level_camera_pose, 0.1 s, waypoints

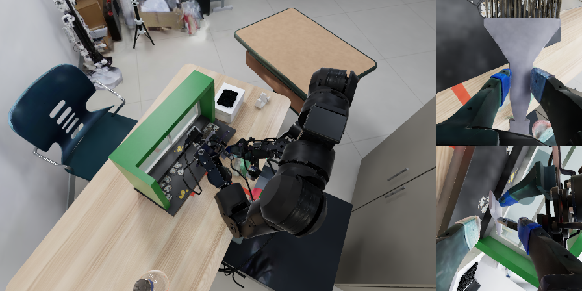R 39 754 407, -87 45 19, -48 -85 -20, 36. L -13 776 445, 11 80 59, 66 -50 56, 20. Camera 902, 0 87 50, 100 0 0
R510688352413545519452415480036 L497694361511580559566450556020

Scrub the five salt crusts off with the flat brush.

R510689353413545521452415481036 L497694362510580559566450556005
